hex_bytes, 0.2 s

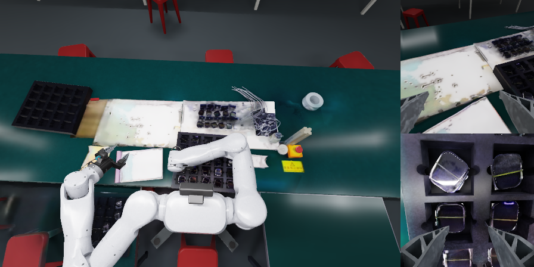R -84 1150 172, 12 99 0, 99 -12 -8, 45. L -396 915 224, 35 59 73, 91 -3 -41, 83. Camera 1231, 1 94 33, 100 -1 0

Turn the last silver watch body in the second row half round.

7FF71D8099438077F4775800800800800800800000
